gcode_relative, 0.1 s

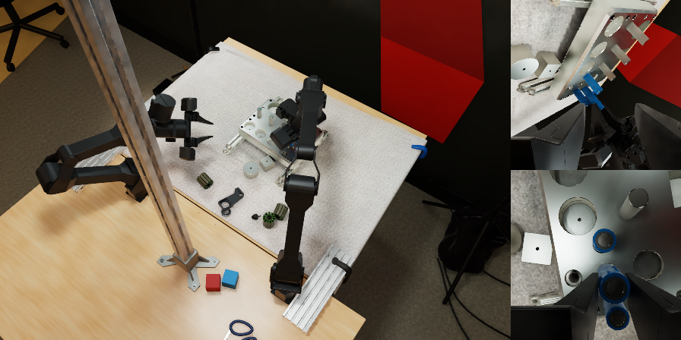R 393 -52 131, 8 31 -95, 96 -26 0, 15. L 237 157 173, 73 -50 -47, 67 41 62, 34. Camera -339 -418 1217, 44 30 -85, 57 -82 0

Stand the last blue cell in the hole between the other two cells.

T1 G91 G1 X0.7 Y-1.2 Z-3.5 A0.0 B0.0 C0.0 S0.0
T2 G91 G1 X0.0 Y0.0 Z0.0 A0.0 B0.0 C0.0 S33.8
